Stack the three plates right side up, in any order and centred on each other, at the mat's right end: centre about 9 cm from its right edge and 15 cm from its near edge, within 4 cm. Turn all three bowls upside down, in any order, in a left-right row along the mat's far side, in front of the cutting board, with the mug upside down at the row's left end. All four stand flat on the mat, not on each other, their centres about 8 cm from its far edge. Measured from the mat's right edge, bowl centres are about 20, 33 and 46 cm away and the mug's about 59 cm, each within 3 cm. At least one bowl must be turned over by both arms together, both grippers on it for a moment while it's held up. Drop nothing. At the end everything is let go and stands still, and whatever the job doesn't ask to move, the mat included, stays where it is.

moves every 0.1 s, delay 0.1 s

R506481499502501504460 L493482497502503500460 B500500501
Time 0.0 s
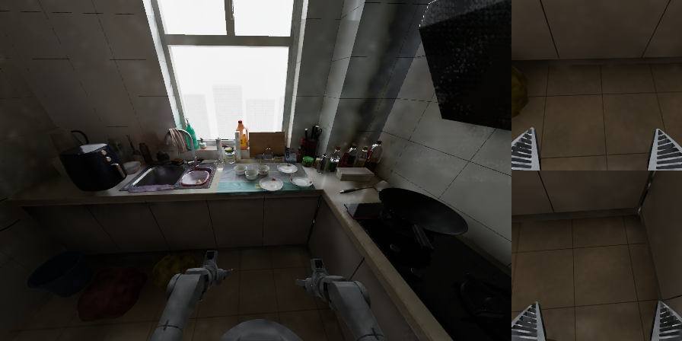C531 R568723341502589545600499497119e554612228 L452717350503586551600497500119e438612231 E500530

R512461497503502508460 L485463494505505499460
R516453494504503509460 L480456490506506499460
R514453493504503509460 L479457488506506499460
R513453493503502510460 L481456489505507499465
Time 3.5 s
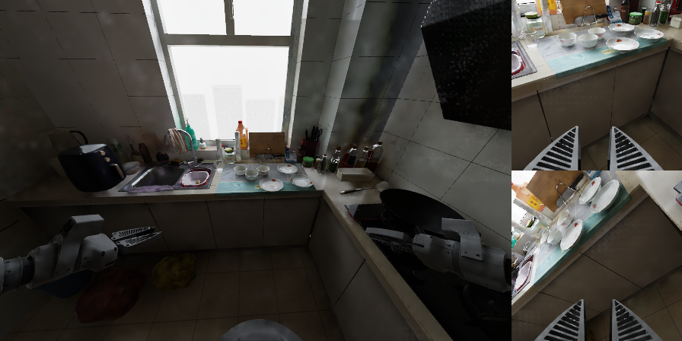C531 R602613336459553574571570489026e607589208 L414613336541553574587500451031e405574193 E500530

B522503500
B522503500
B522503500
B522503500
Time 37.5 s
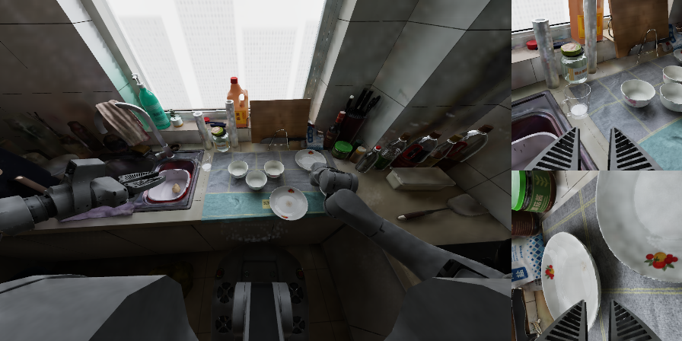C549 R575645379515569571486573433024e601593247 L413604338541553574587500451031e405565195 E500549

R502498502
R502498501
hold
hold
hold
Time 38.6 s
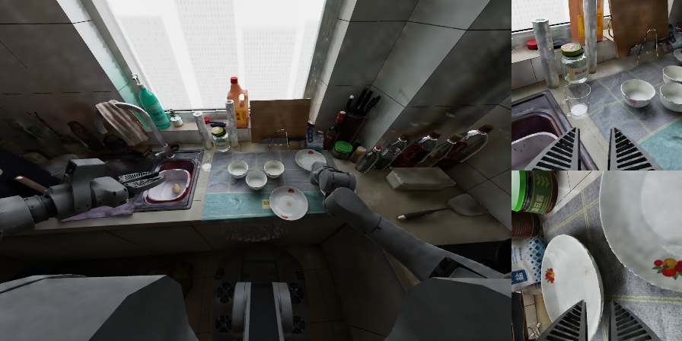C549 R576648382516568572487573433024e599593248 L413604338541553574587500451031e405565195 E500549

R500508509e501499509
R500508508e502498509
R503507509
R502508508
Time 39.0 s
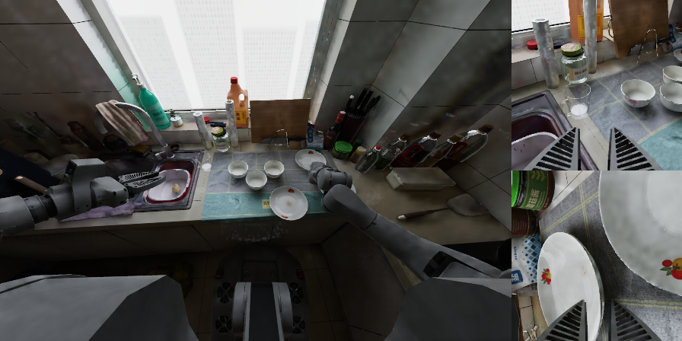C549 R577651386515568572486573433024e599594250 L413604338541553574587500451031e405565195 E500549

R499507505
R498506505
R499506506
R499504504
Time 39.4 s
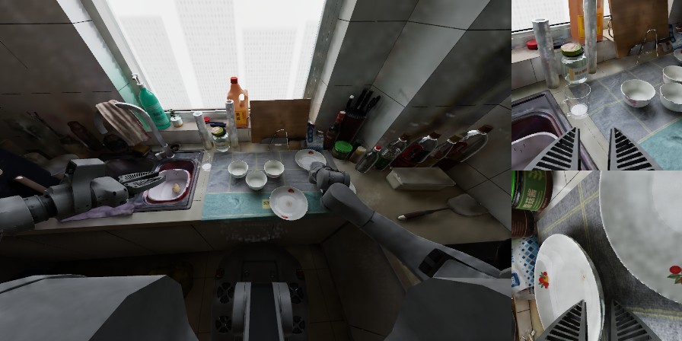C549 R578653388516568572487573433024e598594252 L413604338541553574587500451031e405565195 E500549

R498502501500500501475
R498501500500500501475
R498501500500500501491e503498504
R498501500500500500493e503498504
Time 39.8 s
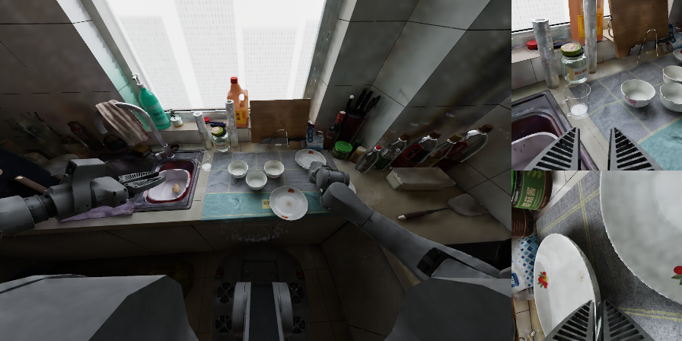C549 R578654389515568572486573434007e597594252 L413604338541553574587500451031e405565195 E500549

R499501500500501500493
R499501500500500500493
R499486499
R500471499
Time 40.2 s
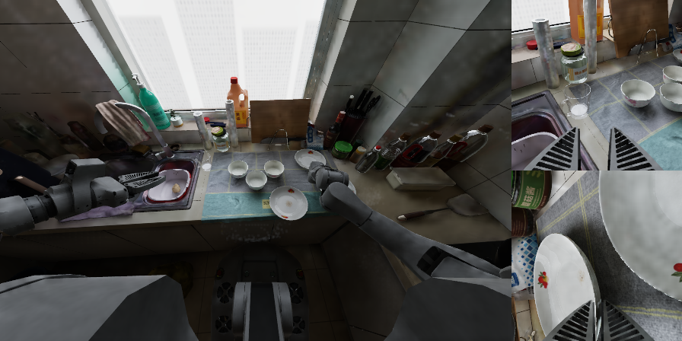C549 R577653388515568571486573433007e598594253 L413604338541553574587500451031e405565195 E500549

R501474502
R502486505
R501496503
R501497503
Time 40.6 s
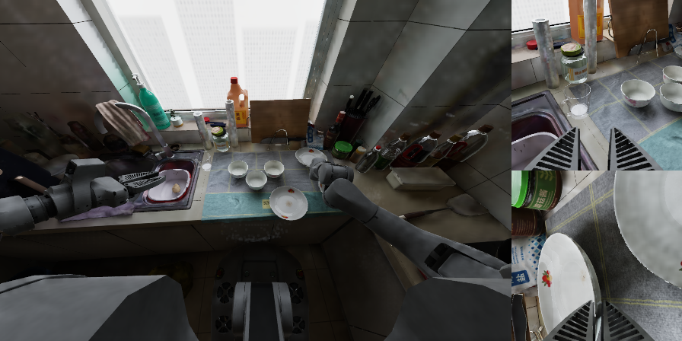C549 R577648388515569571486573433007e601592254 L413604338541553574587500451031e405565195 E500549

R501497502
R501497502
R501497502
R501498502
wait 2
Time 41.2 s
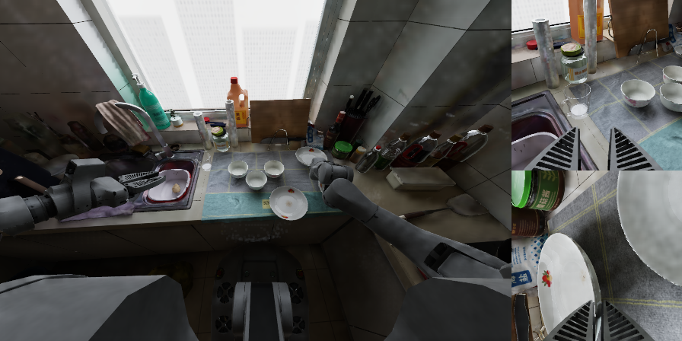C549 R577647389515568572486573433007e601592254 L413604338541553574587500451031e405565195 E500549

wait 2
R495499499500500501493e497502499
R482498497501498504493e491506491
R467496493503496507493e482512479
R457496486505494508493e473516465
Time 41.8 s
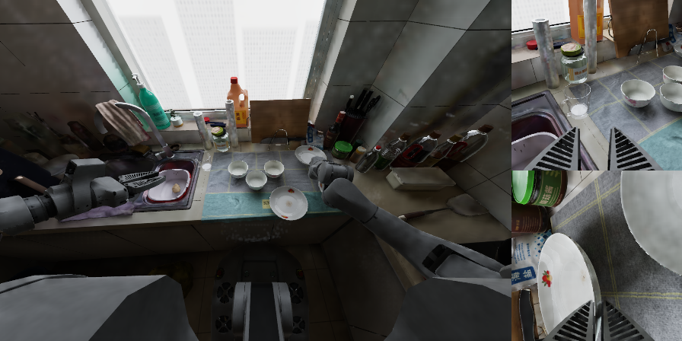C549 R574645389513567573485575435007e598594252 L413604338541553574587500451031e405565195 E500549

R457495479505495509493e465517453
R469494472505497510493e458514444
R488494466505500508493e454508436
R510499458504504505493e453499431
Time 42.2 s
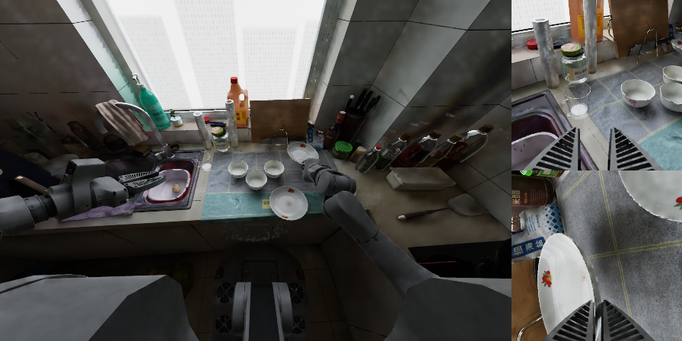C549 R563638384503559581480579442007e585599235 L413604338541553574587500451031e405565195 E500549

R529506450502506501493e452491430
R546511442499508497493e454482433
R554516435496508494493e457476438
R554518433494507492493e462473447
